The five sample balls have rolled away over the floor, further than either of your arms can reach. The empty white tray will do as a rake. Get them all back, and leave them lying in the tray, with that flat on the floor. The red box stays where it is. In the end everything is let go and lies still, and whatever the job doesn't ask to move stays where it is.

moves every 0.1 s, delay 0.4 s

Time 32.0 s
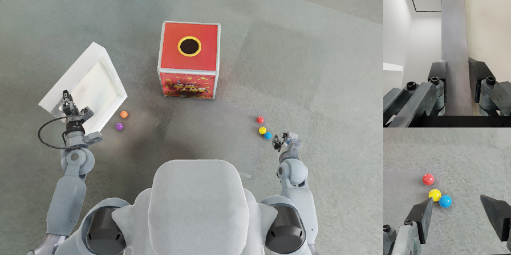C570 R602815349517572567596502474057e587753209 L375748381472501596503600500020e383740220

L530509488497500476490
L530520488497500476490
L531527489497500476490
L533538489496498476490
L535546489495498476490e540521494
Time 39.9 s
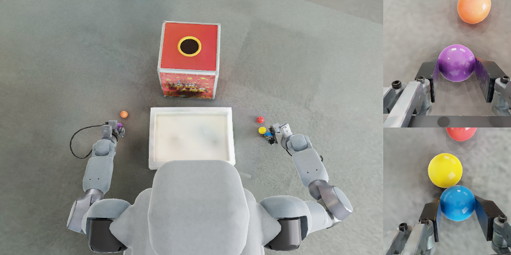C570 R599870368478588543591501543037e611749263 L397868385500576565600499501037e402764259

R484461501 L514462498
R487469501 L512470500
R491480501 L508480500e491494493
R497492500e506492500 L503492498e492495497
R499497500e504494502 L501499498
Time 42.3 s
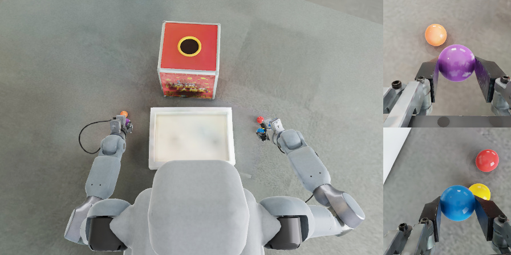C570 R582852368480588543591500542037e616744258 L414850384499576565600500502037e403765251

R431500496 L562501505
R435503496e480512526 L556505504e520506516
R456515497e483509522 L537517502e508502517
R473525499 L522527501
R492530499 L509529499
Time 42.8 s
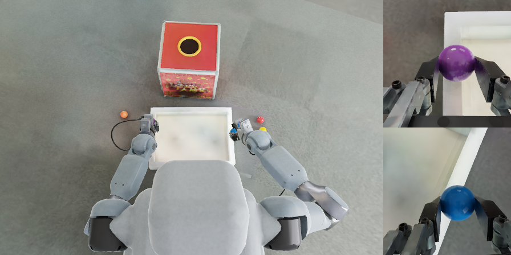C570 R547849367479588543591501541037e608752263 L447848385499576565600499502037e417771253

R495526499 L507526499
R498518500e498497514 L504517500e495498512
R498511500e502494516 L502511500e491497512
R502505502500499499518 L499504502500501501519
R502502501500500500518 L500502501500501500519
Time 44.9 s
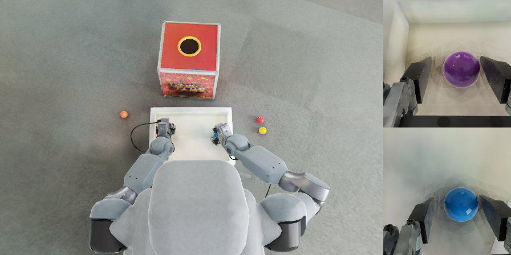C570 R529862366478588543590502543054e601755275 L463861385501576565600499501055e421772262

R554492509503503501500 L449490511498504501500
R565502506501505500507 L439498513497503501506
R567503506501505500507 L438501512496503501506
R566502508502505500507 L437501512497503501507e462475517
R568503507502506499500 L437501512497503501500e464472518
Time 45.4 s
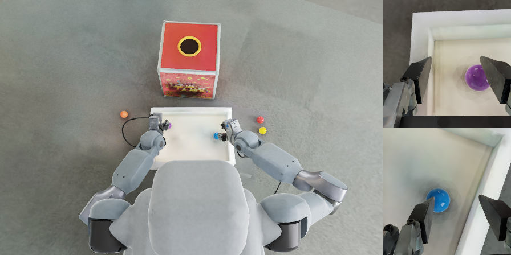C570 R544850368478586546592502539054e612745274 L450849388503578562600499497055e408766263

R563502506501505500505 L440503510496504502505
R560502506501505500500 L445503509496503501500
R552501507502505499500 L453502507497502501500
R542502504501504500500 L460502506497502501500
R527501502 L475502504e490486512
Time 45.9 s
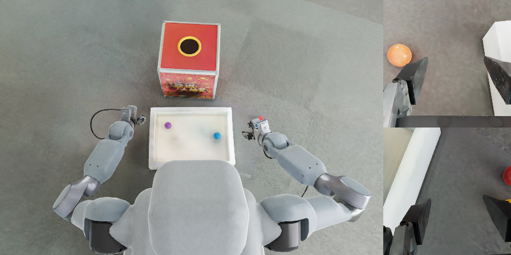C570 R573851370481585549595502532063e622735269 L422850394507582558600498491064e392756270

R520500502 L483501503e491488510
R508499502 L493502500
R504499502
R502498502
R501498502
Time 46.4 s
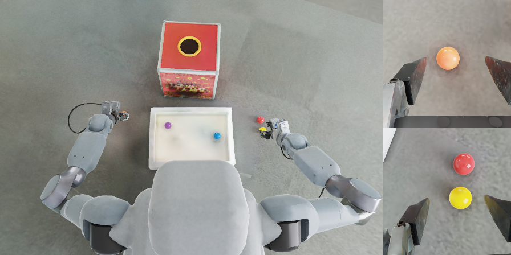C570 R593852371484584551596502527066e625730266 L403850398508584554599498487066e385748277

R501498502
R501498502
R501498502
R501498502
R501498502
R501499501
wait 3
R500507502 L500507502
R499515504 L500515504
R498528506 L501528507
R499537506 L500536509
R501535505 L498534507
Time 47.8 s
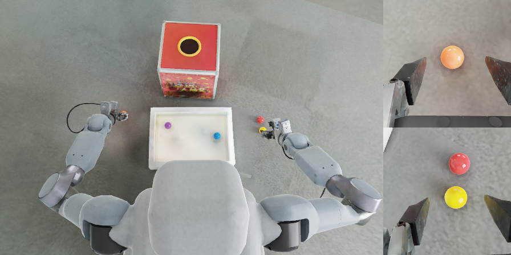C570 R594852371484584552596502527066e625730267 L402851398508584554599499487066e385747278

R503529504 L495529504
R504519503 L496519503
R502513501 L498512501
R501506500500500499460 L499505501499500501460
R499503499500500500460 L500502500500500500460
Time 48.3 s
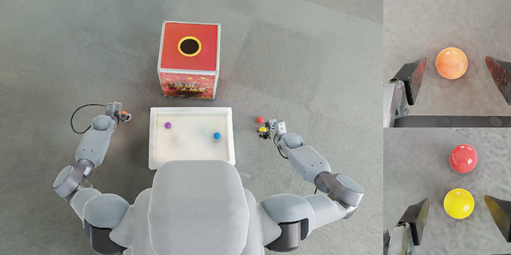C570 R593865375483584552596502527066e618739271 L403864402509584554599498486066e393751286

R499502499500500500460 L501501501500500500460
R499502498500500500464 L501501499500500500464
R499502498499500500464 L501501499500500500464
R499502498499500500464 L502501499500500500464
R494490497 L506489497
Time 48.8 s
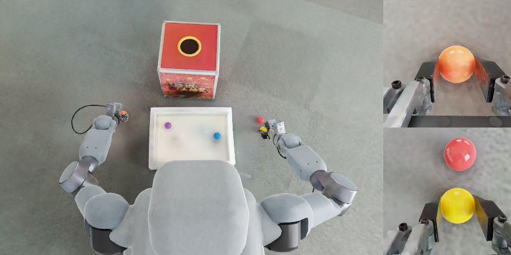C570 R594869376484584552596502526037e615742273 L402868403508584554599499487037e397752289

R490478497 L510477496
R485467498 L515467496
R482463498 L519463496
R484472498e509491489 L517472497
R488483498e504497491 L513481498e489492495
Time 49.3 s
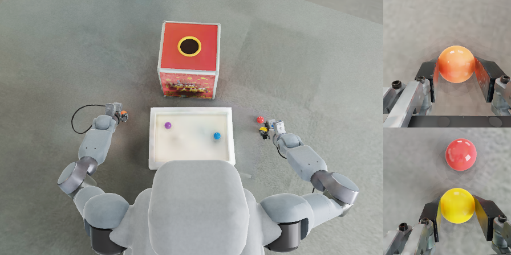C570 R593865376485584552597501526037e617740272 L403864402507584553599500488037e394751287

R494494497 L506493497e492493499
R499498498 L502499499
R500501498 L503499501
R500501498 L502499500
R500501498 L502499500
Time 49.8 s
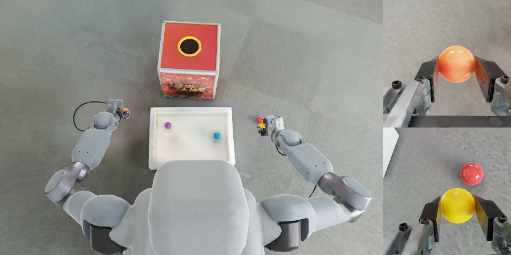C570 R588853376484584552596502526037e621735268 L408853400508584553599499487037e387748281

R500501498
R500502498
R500502498
hold
hold
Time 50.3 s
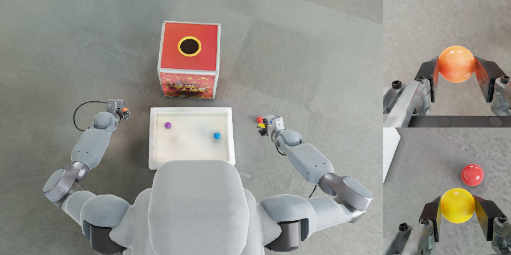C570 R587853375484584552596502527037e621735268 L408852400508584554599499487037e386748281

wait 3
R489499502 L510499494
R478497503 L520497488
R455492507 L541494478
R441488510 L554491470
R431487512 L565491466e500506482
R432488512 L566491467e503506486
R434492511 L565495466
R434495511 L566499464
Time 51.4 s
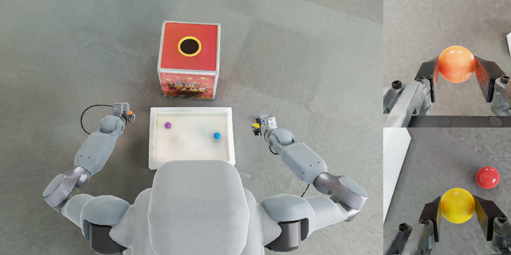C570 R577853376486585551597501526037e618739270 L417850394506584553599500488037e386750276

R439501509 L563503465
R445505508e471514524 L558505468e515513495
R466517505e478507521 L540516477e512508502
R481525505 L526526486
R494528502 L510527495
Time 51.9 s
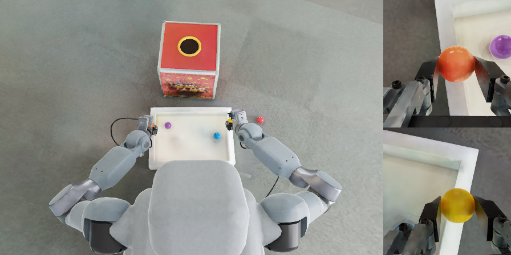C570 R544849383485584552597502526037e605751277 L447848376507584554599500488037e390755268

R496524501 L505525497
R498515501 L502517500
R499510501e498497508 L501511500
R499504502501499500518e501496508 L501504503500500500519e499498507
R501500501501499499518 L500501502500500500519e498498506
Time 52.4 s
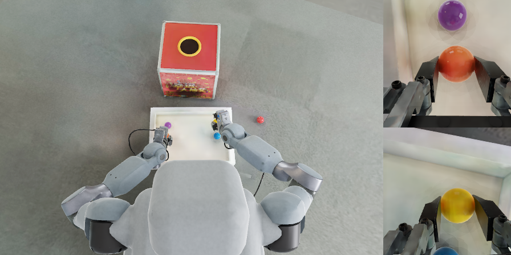C570 R530859385484584552596502526037e595756285 L463858366508584554599499487037e397760267

R502500501500500499516 L498499504501501501517
R500499501500500500505 L499500503500500501506
L500500502
L500499503
L499499503
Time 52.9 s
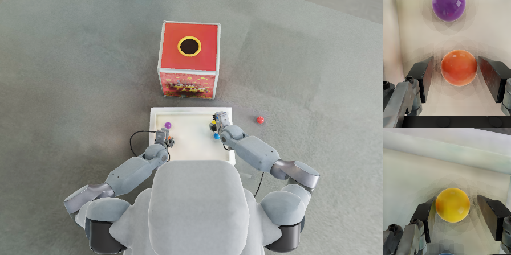C570 R529863385484584552596502526051e593756287 L463862366508584553599499487052e398761268

L499499503
L499499503
L499499502
hold
hold
hold
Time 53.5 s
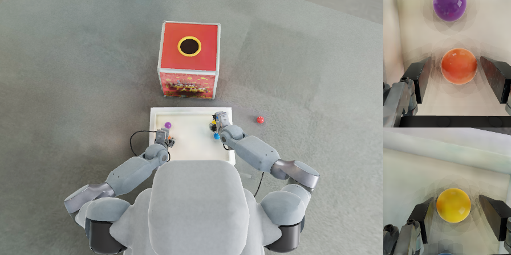C570 R529863385484584552596502526054e593756287 L463862366508585553599499487055e398761269

R500490500 L500489501
R500479500 L500478501
R509468502 L495462498503501499500
R517463503 L489452492504502498500
R539477505e531476498 L473457482506503498500
R553492506e532473497 L464462477509504497500
R565502503500500498507 L457469470509504498500
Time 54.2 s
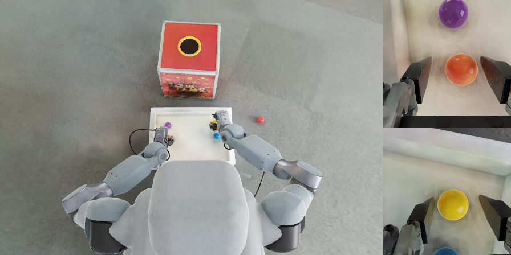C570 R530856384484584551596502527054e598753286 L462853367507584554599500487055e393756266

R564504503500500499507 L458469470509504498500
R563504504500500499507 L459469470508504498500
R566504504 L458469470508504498500
R562503503500501498505 L460471471508504498500
R561504503 L461475471507504499500
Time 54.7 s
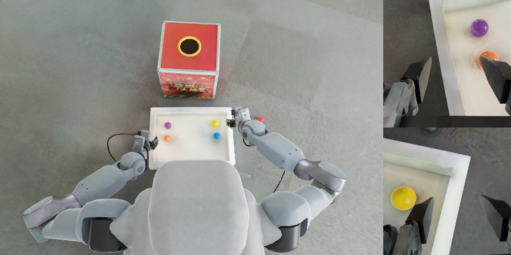C570 R553850386483584552596503527058e611743283 L443835359513575565598498482055e374738256

R549504502 L469480476506504499500
R542503502 L475485479504503499500
R526502501 L484493484
R518502501 L490498488500501500500
R508502500 L498499493
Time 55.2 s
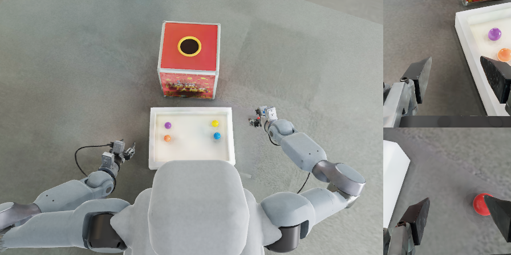C570 R582851387484584552596502527065e619734279 L421818348520562576597498476055e359707251

R504501500 L500503494
R502501500 L501503495
R502501499 L501503495
R502501499 L501502496
R502501499 L501502496
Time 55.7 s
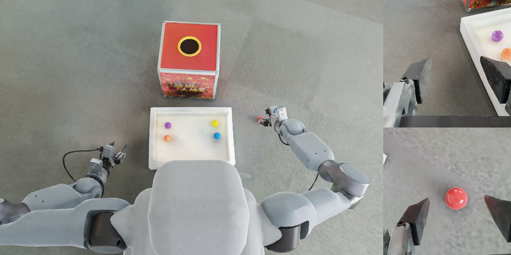C570 R592851387484584552597502526066e621732279 L414814344522559578597498474055e357696253

L501502496
L501502496
L501502496
L501502496
L501502498
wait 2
R499508502
R499516503
R498527506
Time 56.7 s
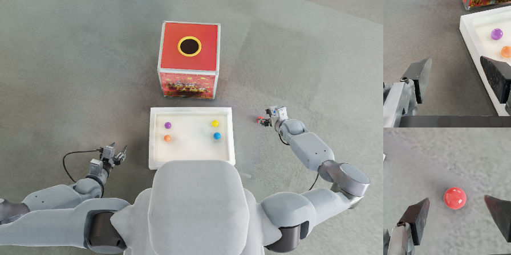C570 R592851387485584552597501526066e620733279 L414814343522560577597498474055e357695253

R499535509
R501533507
R503527506
R504517505
R501510504
R501504502500500500460
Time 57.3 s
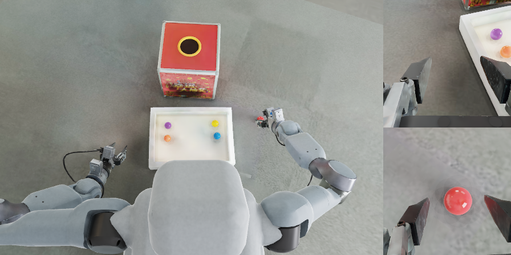C570 R591863389484584552596502527066e614739283 L414814343522560577597498474055e357696253

R500500502500500500460
R499499502500500500460
R499499502500500500463
R499500501500500500463
R498500501500500500463
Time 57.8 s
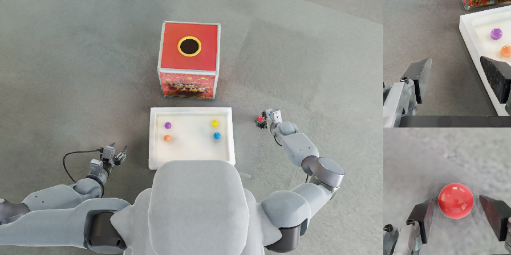C570 R592870390485584552596501526046e609743287 L414815343522560577597498474055e357696253

R494487500
R489475498
R484465498
R479462498
R482470499e512492488
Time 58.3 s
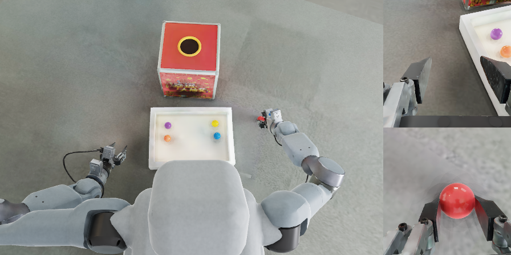C570 R592869390485584551597501526038e609742286 L414815343522560577597498474055e357696253

R487480500e506497491
R493491499
R498496501
hold
hold
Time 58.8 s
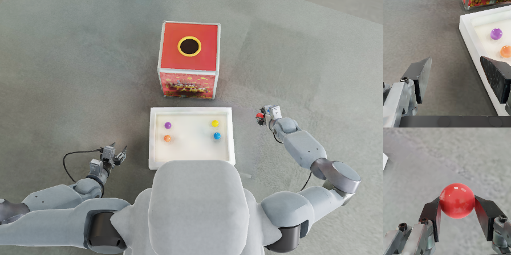C570 R587855389485584551596501526038e617737281 L414815343522560577597498474055e357696253

hold
R491498494
R482497487
R464495474
R453492466
R445492461
R444491460
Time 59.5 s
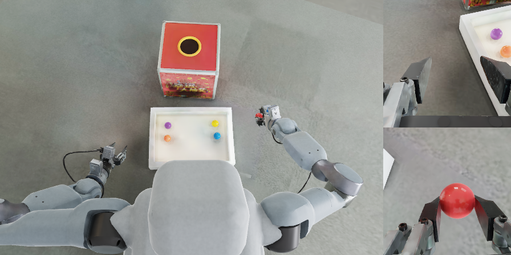C570 R583853387486584552597501526038e618736278 L414815343522560577597498474055e357696253

R446493460
R445496460
R444498459
R444500458
R449504461
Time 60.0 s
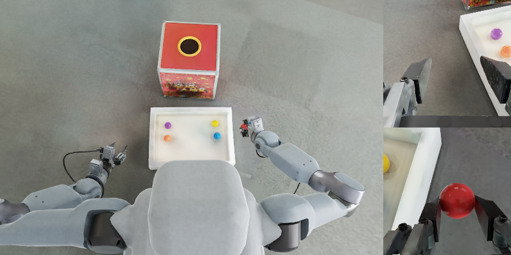C570 R560849370486584552597500525038e618739272 L414815343522560577597498474055e357696253

R454507465
R470518476
R481526485
R494528492
R496524494
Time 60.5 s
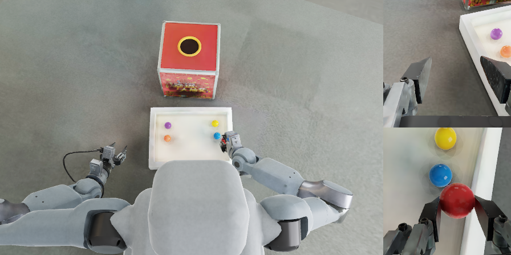C570 R537850354486584552597501526038e613746268 L414815343522560577597498474055e357696253

R499516497
R499511497
R499505498500500500518e497504495
R499502498500499501518
R500501500500500501516
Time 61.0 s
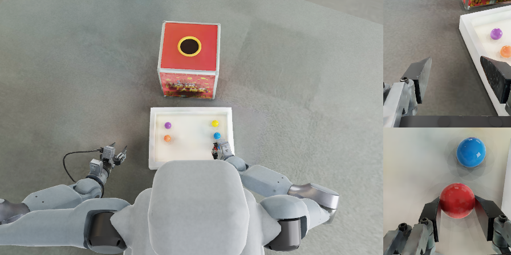C570 R530861348485584552597501526038e606753267 L414815343522560577597498474055e357696253

R501500502500500500505
hold
hold
hold
hold
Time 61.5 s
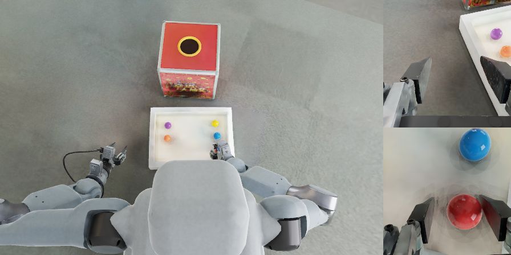C570 R529863348484584551596502527054e605754266 L414815343522560577597498474055e357696253

hold
hold
hold
hold
R500490500
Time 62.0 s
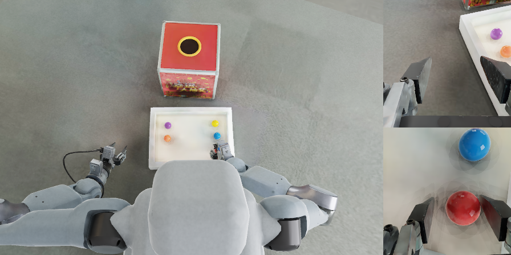C570 R529863348484584551596502527054e606753266 L414815343522560577597498474055e357696253

R500479500
R507462500502501500500
R513452499504500501500
R529455498507499503500
R542461497509500504500
R550466494509500502500e536452475
R547465494509499503500e531450477
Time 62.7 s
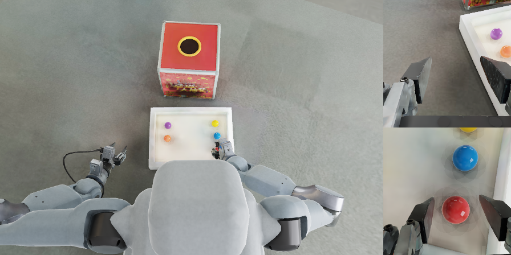C570 R532852348485583553596501526054e611748264 L414815343522560577597498474055e357696253

R548466494509500503500
R550466495509500502500
R546469494509500503500
R545471495508500502500
R537478494506500501500
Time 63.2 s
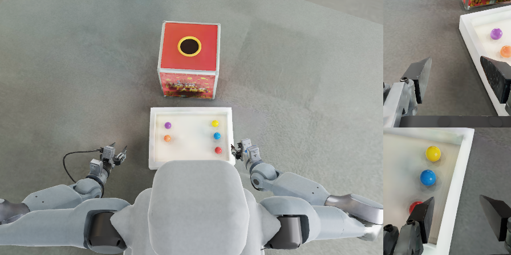C570 R554832347480572566596502527054e628725254 L414815343522560577597498474055e357696253

R529481495505500501500
R519489495
R514496495501500500500
R505499497
R502502496
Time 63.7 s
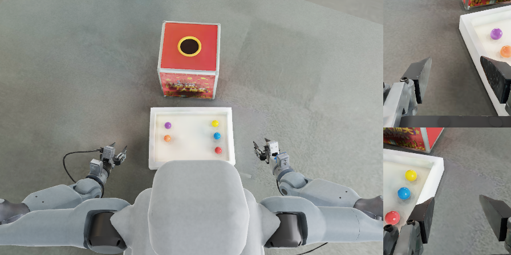C570 R576816346477559577596502527054e636701252 L414815343522560577597498474055e357696253

R500502497
R500502497
R500502497
R500502497
R500502497
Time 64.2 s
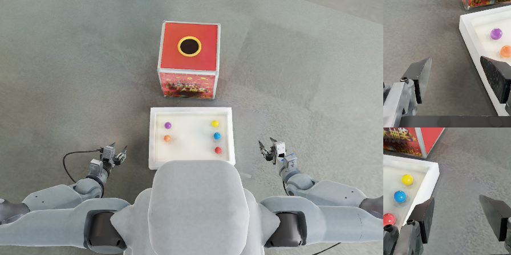C570 R580813346477557579596501527054e636695252 L414815343522560577597498474055e357696253

R501501498
hold
hold
hold
hold
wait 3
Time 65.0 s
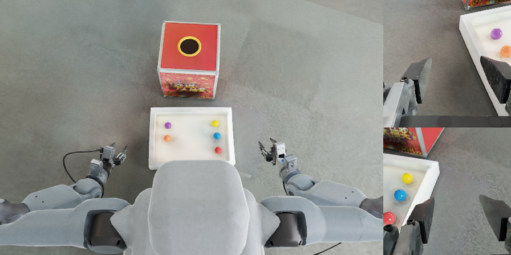C570 R580814345477558578596501527054e636695252 L414815343522560577597498474055e357696253

hold
hold
hold
hold
hold
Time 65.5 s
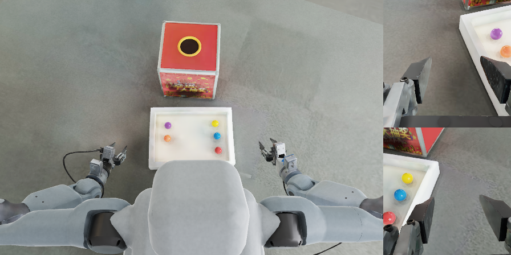C570 R580814345477558578596501527054e636695252 L414815343522560577597498474055e357696253

hold
hold
hold
hold
hold
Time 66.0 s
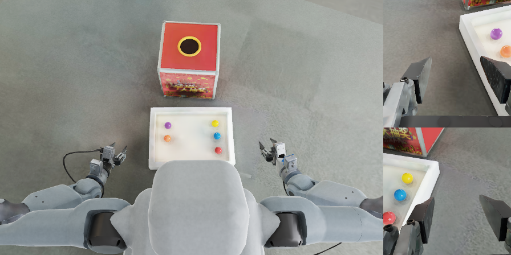C570 R580814345477558578596501527054e637695252 L414815343522560577597498474055e357696253

done
